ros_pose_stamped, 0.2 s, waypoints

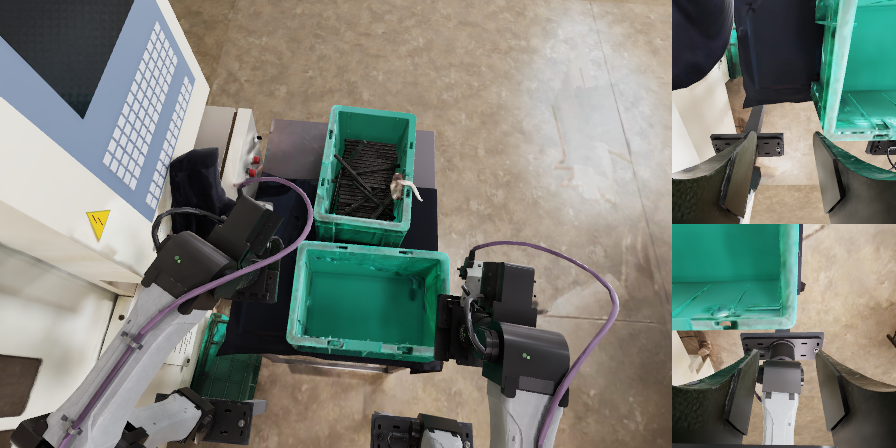R 165 -243 223, 27 0 -96, -2 -100 0, 54. L 232 117 240, 32 0 -95, -2 -100 0, 54. Camera 78 -36 906, 40 2 -92, 9 -100 1
right_pose: {position: {x: 0.1646, y: -0.2431, z: 0.2226}, orientation: {x: 0.991, y: -0.010, z: 0.135, w: 0.001}}
right_gripper: {position: 0.0541}
left_pose: {position: {x: 0.2315, y: 0.1170, z: 0.2404}, orientation: {x: -0.987, y: 0.013, z: -0.160, w: 0.000}}
left_gripper: {position: 0.0544}

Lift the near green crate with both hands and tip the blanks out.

finished: true
